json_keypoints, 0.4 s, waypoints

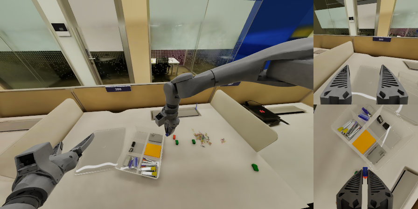R 403 -52 112, 0 -1 -100, 84 54 -1, 18. L 285 411 234, 86 32 -39, 35 -94 0, 119. Base. Camera 56 27 631, 78 0 -62, 0 -100 0
{"right": {"points": [403.0, -51.5, 231.5, 386.7, -62.3, 111.6, 418.3, -42.0, 111.4]}, "left": {"points": [182.0, 371.6, 281.1, 309.7, 345.5, 233.7, 260.7, 475.7, 234.1]}, "base": [0.0, 0.0, 0.000]}

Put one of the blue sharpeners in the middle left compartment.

{"right": {"points": [361.7, 61.7, 232.0, 355.0, 51.4, 112.0, 367.6, 71.7, 111.9]}, "left": {"points": [181.9, 371.6, 281.2, 309.6, 345.4, 233.8, 260.7, 475.6, 234.1]}, "base": [-0.2, 0.2, -0.001]}
